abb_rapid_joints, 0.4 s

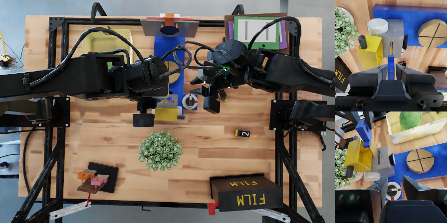R joints -21 84 58 -23 -20 -1, 83 -76 164, -10 69 -71, 96 -11 -24, 24. L joints 9 102 97 -60 8 7, 44 36 201, -8 -42 -91, 100 0 -8, 12. Camera -14 -5 737, 3 2 -100, 2 -100 -2
T_ROB_R: MoveAbsJ [-20.5,83.6,58.1,-23.5,-19.6,-1.5], vmax, fine, tool0;
T_ROB_R: g_MoveTo 24.1;
T_ROB_L: MoveAbsJ [9.1,102.0,97.1,-60.4,7.7,6.5], vmax, fine, tool0;
T_ROB_L: g_MoveTo 12.0;

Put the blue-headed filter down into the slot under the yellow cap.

T_ROB_R: g_MoveTo 24.5;
T_ROB_L: MoveAbsJ [7.4,101.0,94.6,-57.4,4.8,6.3], vmax, fine, tool0;
T_ROB_L: g_MoveTo 0.0;
